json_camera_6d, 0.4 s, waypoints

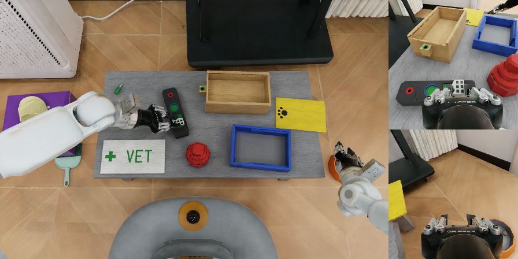R 549 59 1005, 32 -44 84, 83 55 -2, 40. L -56 -28 933, 68 5 73, 28 90 -33, 27. Camera 1198, 0 -34 -94
{"right": {"position": [0.549, 0.059, 1.005], "rotation": [0.454, -0.705, -0.545, 0.832, 0.554, -0.023], "gripper": 0.040}, "left": {"position": [-0.056, -0.028, 0.933], "rotation": [0.676, -0.427, -0.600, 0.279, 0.902, -0.328], "gripper": 0.027}}

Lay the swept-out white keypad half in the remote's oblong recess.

{"right": {"position": [0.645, 0.124, 1.122], "rotation": [0.592, -0.732, -0.337, 0.713, 0.671, -0.203], "gripper": 0.039}, "left": {"position": [-0.056, -0.029, 0.933], "rotation": [0.673, -0.429, -0.602, 0.280, 0.902, -0.329], "gripper": 0.000}}
